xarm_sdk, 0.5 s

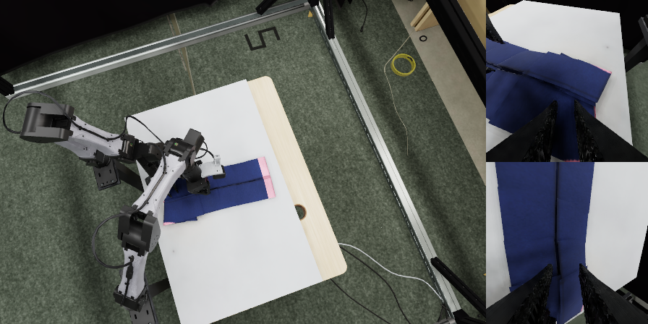R 328 16 64, 20 -42 -89, -6 -91 41, 40. L 212 48 31, 24 -76 -61, -95 -30 0, 26. Camera 383 -209 1218, 8 23 -97, 94 -33 0
right.set_servo_cartesian([328.4, 16.3, 64.4, 155.0, -12.2, 1.7])
right.set_gripper_position(362)
left.set_servo_cartesian([212.1, 47.6, 30.5, 179.8, -52.5, -72.2])
left.set_gripper_position(239)

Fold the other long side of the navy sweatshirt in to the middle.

right.set_servo_cartesian([325.2, 17.7, 72.9, 154.5, -13.2, 1.4])
right.set_gripper_position(364)
